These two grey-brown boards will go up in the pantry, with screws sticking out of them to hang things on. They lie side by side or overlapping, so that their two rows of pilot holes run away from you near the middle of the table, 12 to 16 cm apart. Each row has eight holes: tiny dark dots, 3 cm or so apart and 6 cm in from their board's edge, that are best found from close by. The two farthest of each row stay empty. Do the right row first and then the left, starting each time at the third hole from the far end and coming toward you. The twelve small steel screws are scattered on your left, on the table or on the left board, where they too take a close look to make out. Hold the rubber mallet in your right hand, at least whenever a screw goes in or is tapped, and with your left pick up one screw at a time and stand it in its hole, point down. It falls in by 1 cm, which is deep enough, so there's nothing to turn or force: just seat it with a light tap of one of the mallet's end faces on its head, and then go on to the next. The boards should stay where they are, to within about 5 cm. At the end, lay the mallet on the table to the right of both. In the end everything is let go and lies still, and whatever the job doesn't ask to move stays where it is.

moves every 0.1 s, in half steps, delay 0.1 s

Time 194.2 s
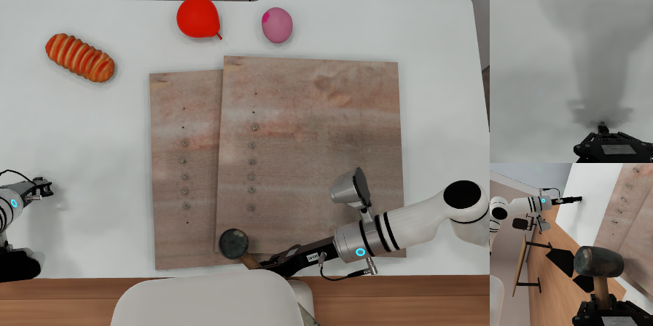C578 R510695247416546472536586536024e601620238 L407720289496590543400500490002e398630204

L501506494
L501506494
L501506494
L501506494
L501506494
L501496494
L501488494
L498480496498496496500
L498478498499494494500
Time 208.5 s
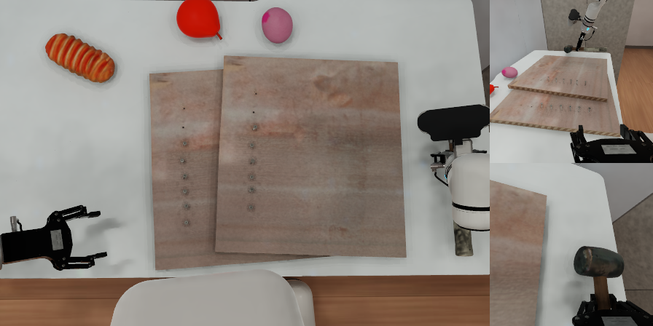C578 R605708303540584537591458497024e602595257 L447690262583552519522500403063e395626201

R494522501507504487490
R498516504505502490490
R500508504505500494490
R501502506
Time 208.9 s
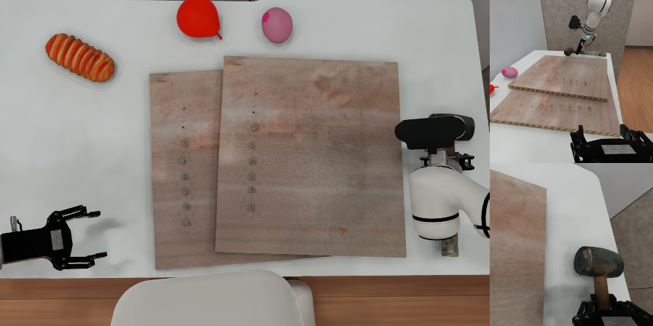C578 R604713303548579539587451492024e596605258 L447690262583552519522500403063e395626201

R504506504e489500509
R505508507e487500511
R499502512
R497496512
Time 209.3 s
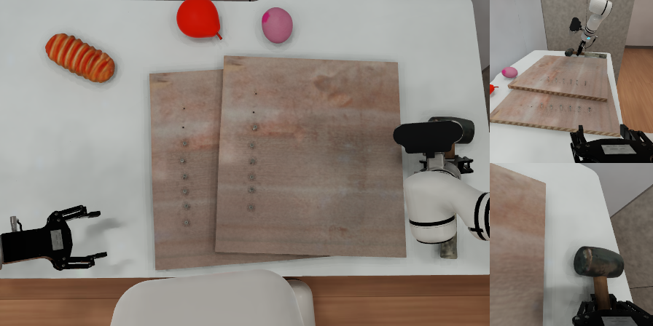C578 R605715302548579539587451492024e594606259 L447690262583552519522500403063e395626201

R501496508
R501496510
R501496510
R501496510
R501496506
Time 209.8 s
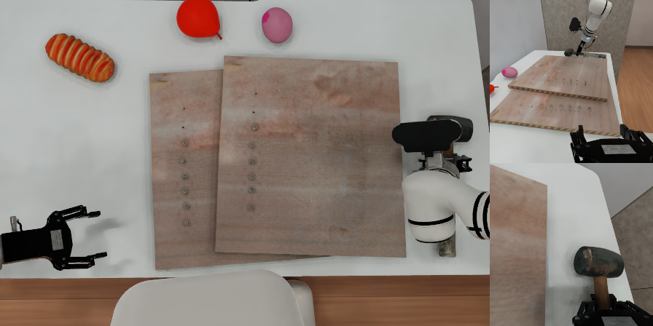C578 R605715302548578539587451492024e594606259 L447690262583552519522500403063e395626201

R502498504
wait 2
R500498500500500500514
R500496500500500500513
R493480493500500500512
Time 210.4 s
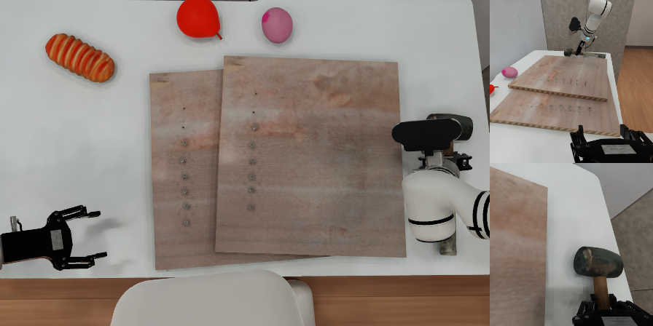C578 R605714303548578540586450492029e594606260 L447690262583552519522500403063e395626201

R482466484
R480444484
R484426484
R493420491
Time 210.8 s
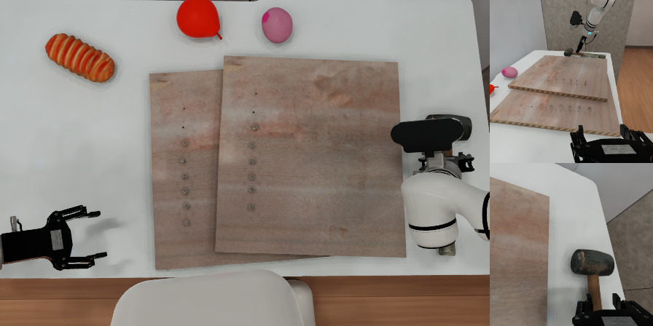C578 R601705301548578540587451492036e596601261 L447690262583552519522500403063e395626201

R498424496e509438511
R502456498e503460508
R502484500
R499502494
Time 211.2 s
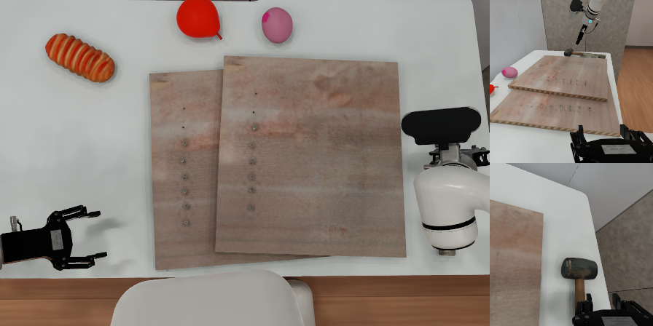C578 R601693300548578540586450492036e598591262 L447690262583552519522500403063e395626201

R499504494
R499504494
R497504494
R496504496
R498502498
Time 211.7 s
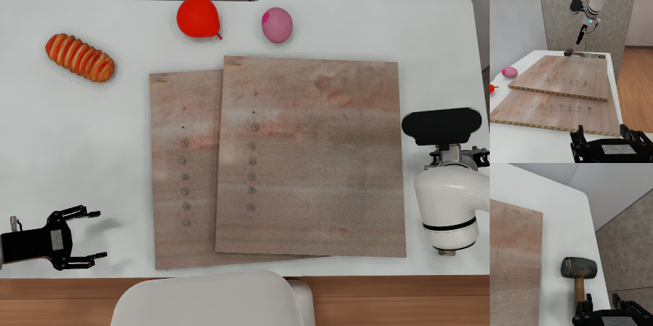C578 R601693300548578540586450492036e598591262 L447690262583552519522500403063e395626201

hold
hold
hold
hold
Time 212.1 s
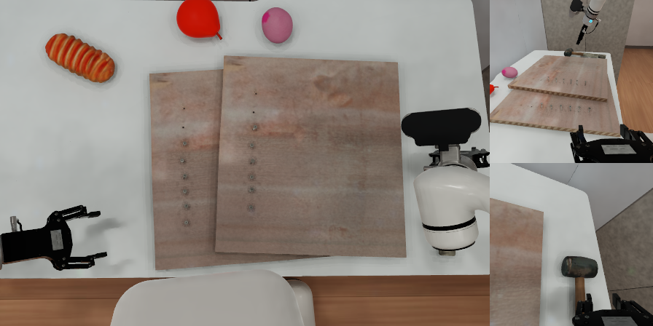C578 R601694300548578540587450492036e598591262 L447690262583552519522500403063e395626201

hold
hold
hold
hold
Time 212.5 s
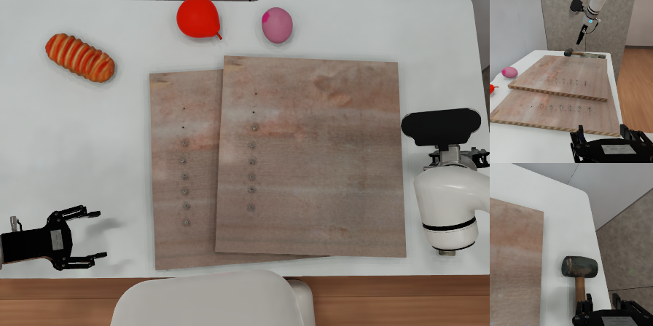C578 R601694300548578540587451492036e598591262 L447690262583552519522500403063e395626201

hold
hold
hold
hold
